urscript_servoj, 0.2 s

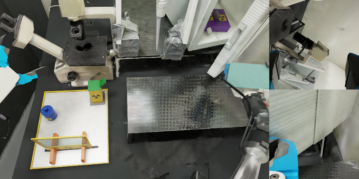R joints -45 62 -51 71 33 60, 394 -460 284, 90 -26 -35, -28 -96 -1, 0. L joints 34 70 -73 -69 51 87, 453 265 382, 92 -36 -16, 32 44 84, 125. Camera -3 10 856, 50 -12 -86, -14 -99 6
servoj([-0.7890, 1.0737, -0.8849, 1.2392, 0.5704, 1.0395]) # right
rq_move(255) # right
servoj([0.5873, 1.2134, -1.2700, -1.1960, 0.8912, 1.5110]) # left
rq_move(39) # left

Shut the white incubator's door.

servoj([-0.7052, 1.1059, -0.9260, 1.2682, 0.5317, 1.0187]) # right
rq_move(38) # left
